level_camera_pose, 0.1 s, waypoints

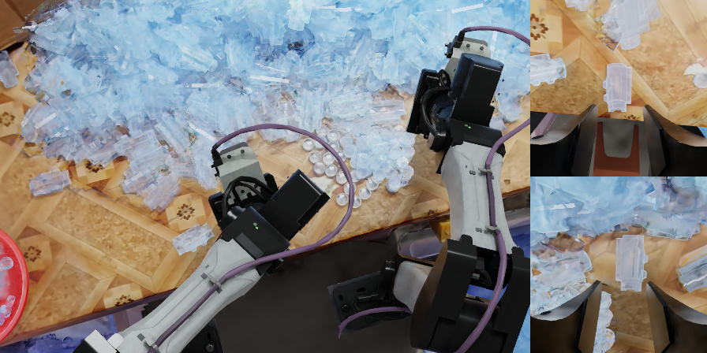R 278 1010 284, 9 84 54, 98 1 -19, 46. L -16 991 102, -15 91 38, 92 0 38, 47. Camera 1058, 0 98 18, 100 0 0
R569752321509584554598501481046 L496748276485591538592500538047

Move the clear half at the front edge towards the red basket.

R570753321512583554598500478046 L495751275482590539592501539047
